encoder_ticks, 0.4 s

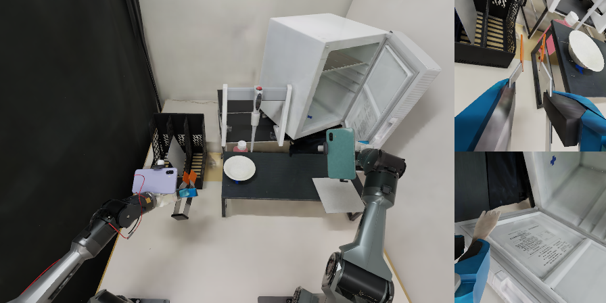R joints -29 82 -92 6 52 21, 420 -510 350, 76 -32 -57, 63 9 77, 13. L joints -21 64 -52 -10 31 116, 334 111 215, 68 -41 -60, -13 -88 45, 49. Camera -98 -31 885, 69 -2 -72, -1 -100 2
1717,2986,998,2119,2634,2286,13,1806,2782,1456,1937,2398,3367,49

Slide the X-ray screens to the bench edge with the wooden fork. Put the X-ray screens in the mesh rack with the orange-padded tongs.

1717,2986,998,2119,2634,2286,0,1693,2757,1530,1866,2268,3323,47
